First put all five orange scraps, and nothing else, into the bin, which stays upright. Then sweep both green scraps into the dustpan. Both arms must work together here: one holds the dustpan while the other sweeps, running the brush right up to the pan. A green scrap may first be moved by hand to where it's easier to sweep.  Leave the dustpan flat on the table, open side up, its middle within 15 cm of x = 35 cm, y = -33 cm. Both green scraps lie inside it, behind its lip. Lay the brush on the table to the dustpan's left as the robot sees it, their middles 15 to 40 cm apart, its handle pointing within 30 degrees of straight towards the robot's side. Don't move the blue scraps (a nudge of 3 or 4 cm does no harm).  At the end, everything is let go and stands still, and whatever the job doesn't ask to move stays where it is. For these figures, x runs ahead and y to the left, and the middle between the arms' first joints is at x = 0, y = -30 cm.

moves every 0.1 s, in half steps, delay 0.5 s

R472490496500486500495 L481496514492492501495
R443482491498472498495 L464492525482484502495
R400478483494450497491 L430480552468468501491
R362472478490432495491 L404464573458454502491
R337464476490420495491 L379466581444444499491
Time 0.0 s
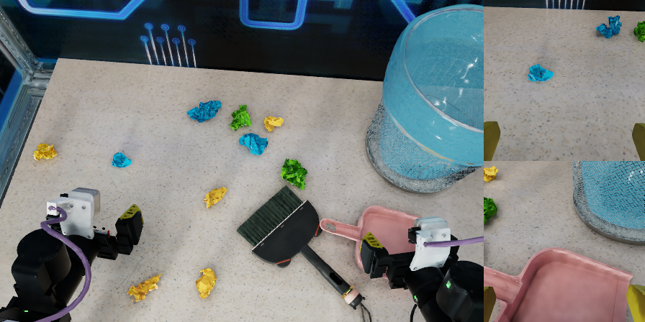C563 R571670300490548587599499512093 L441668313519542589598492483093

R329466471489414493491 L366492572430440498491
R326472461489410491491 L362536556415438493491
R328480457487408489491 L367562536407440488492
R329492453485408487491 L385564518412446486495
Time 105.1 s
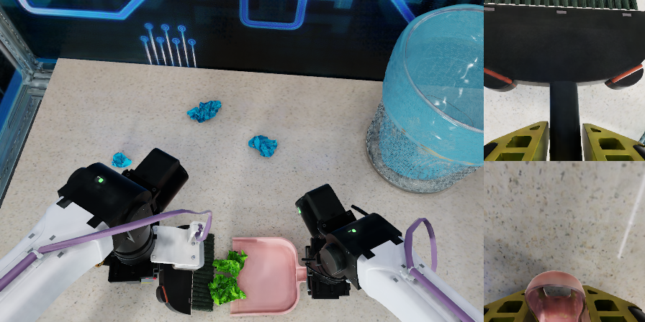C563 R535681283494600502500502400025 L465659284492600494506495400022

L568510494492498501500
L568512492492498501500
R496500502 L549514492492498501500
R496500502 L531516491490500501500
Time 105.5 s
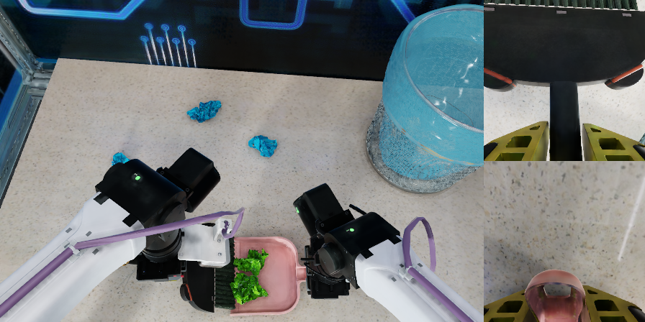C563 R536681283496600501499501400025 L473658285493600494508495400022

R496500502 L519518490490500501500
R496498502 L517518492490500501500
R496498502 L499498494497502486500
R496500502 L479476494503502470500
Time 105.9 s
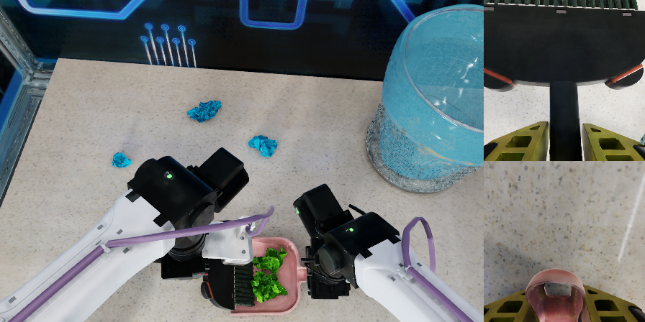C563 R536681283496600501499501400025 L482657285493600495508496400022

R496498500 L443474495504504453500
R496498500 L418466505508504437500
L413474514514500427500
L421488517515498422500
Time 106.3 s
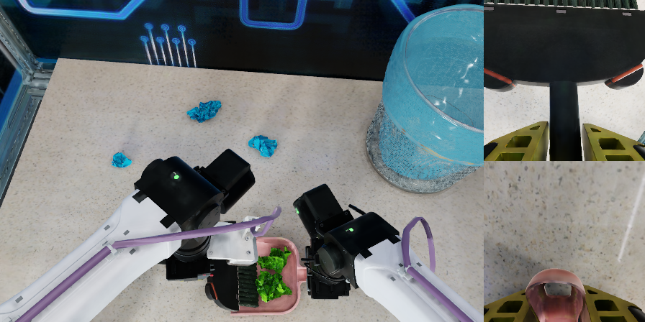C563 R536681283496600501499501400025 L482657284493600494509494401022

L463502517518482434500
L500504522523464446500
L528502524526448456500
L533496529527432461500
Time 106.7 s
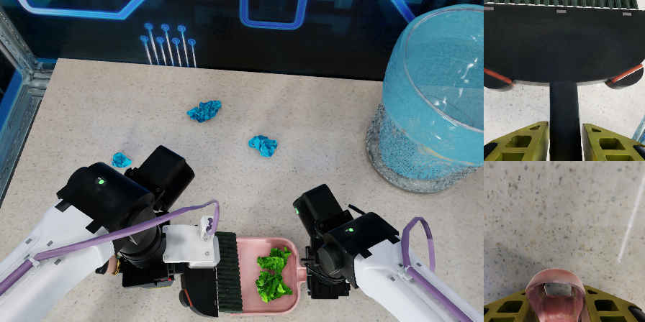C563 R536681283496600501499501400025 L465655281515599492515489402022

L528494540525422466500
L524494546525416470500
L523498550526412472500
L519502551526410476500
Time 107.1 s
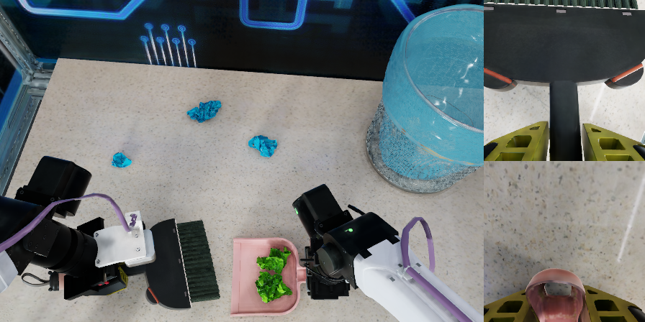C563 R536681283496600501500501400025 L456659278539592502534487407022

L513502555528410481500
L507500560531410485500
L503492562531418487500
L499486560531426489500
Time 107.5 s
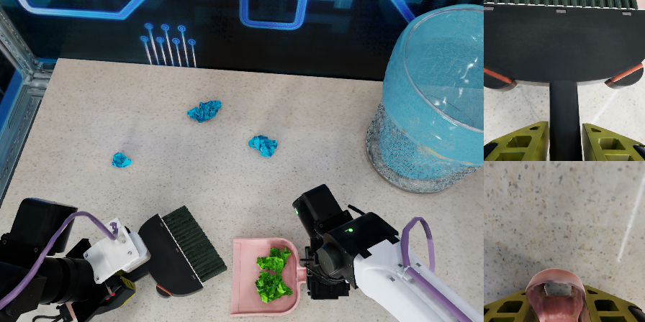C563 R536681283496600501500501400025 L457663277542588523567487427022

L499476560531446489500
L501470554529466489500
L502466550527478492500
L506464544525488492500
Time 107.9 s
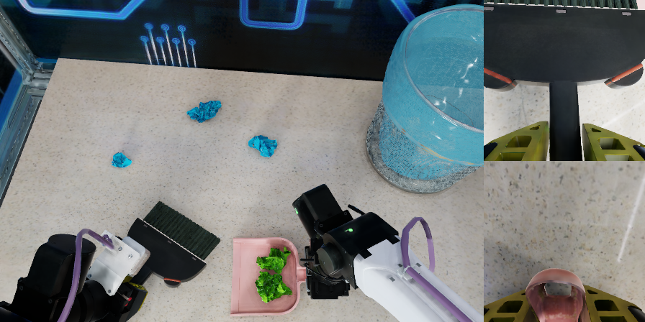C563 R535681283496600501500501400025 L458669277531587539589488455022

L508466539525492492500
L509466539526494494500
L509470535522496494500
L511476529518498494500
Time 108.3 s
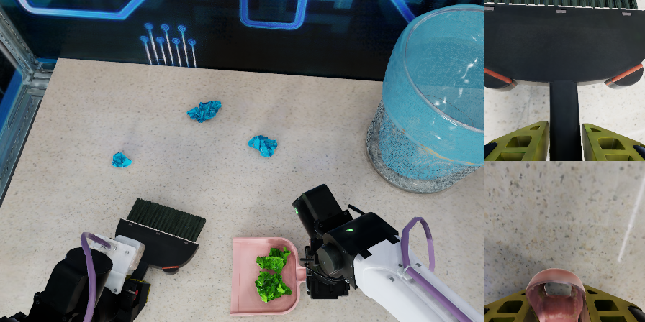C563 R535681283496600501500501400025 L457670279526585546594488469022

L510482521512500495500
L509488513510500495500
L507494507
L502498502
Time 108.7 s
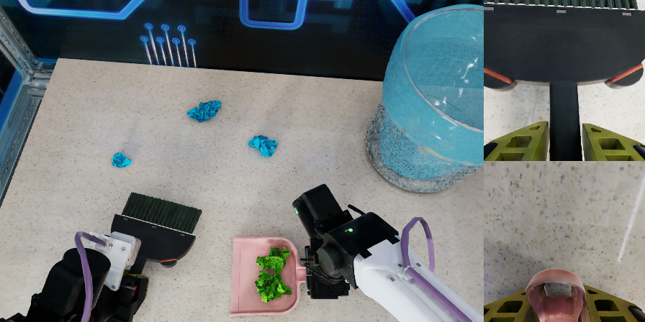C563 R535681283496600501500501400024 L457668282525582552595489472022

hold
hold
hold
hold
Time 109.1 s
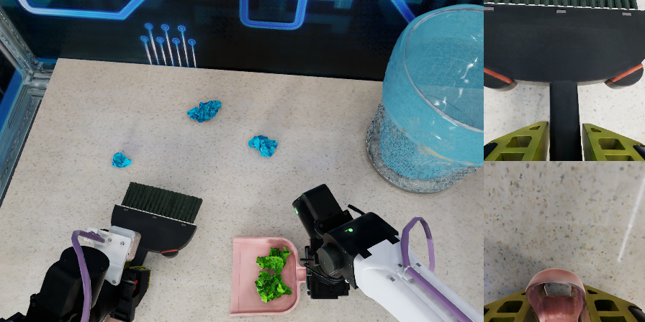C563 R535681283496600501500501400024 L458666284526579555595488472022

L500520498
L500540500
R500502500 L500564500
L502576504
R500504500 L505574506
R500506500 L507564511
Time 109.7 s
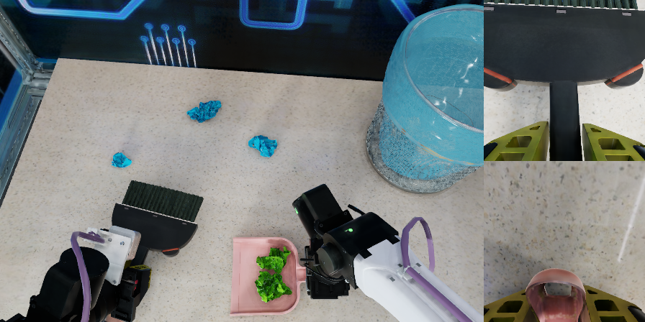C563 R535681283496600501500501400024 L458667284526578556595488472022

R500508500 L509542515
R502508498 L510530517506500497500
R502510498 L509516515
R502512496 L507512511
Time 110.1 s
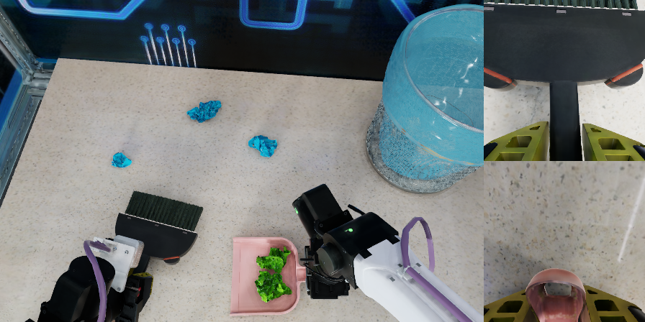C563 R535681283496600502500502400024 L457680282525581554595489472022

R504512496498500498524 L503512506500500500523
R503512494498500498524 L500512500498500502523
R503512494496500498513 L498516496496500502514
R505512492 L495520492494500505500
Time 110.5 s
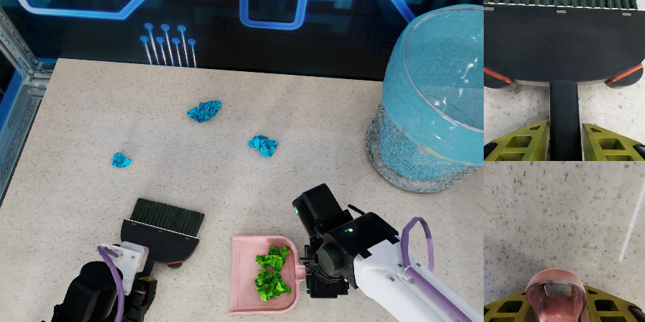C563 R535681284495600503500503400024 L458684283526579555595488472022

R505512492 L495522490492500505500
R505512492 L495520488492500505500
R505490493498500498500 L495480490500500500500
R504466496 L497440490508500495500
